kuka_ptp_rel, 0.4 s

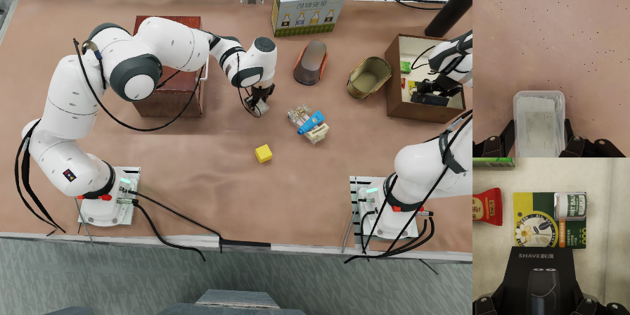R joints -8 10 -18 -144 9 154 -26, 411 -735 60, 0 1 -100, -13 -99 -1, 74. L joints -44 44 -13 -95 10 137 -100, 380 -39 17, -1 0 -100, 64 -77 0, 58. Camera -248 27 1080, 34 2 -94, 4 -100 0

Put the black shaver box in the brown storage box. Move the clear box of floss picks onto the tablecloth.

R: PTP_REL {A1 -0.04, A2 -0.04, A3 -0.01, A4 -0.09, A5 0.00, A6 0.05, A7 -0.06}
R: GRIP(33.8)
L: GRIP(18.8)
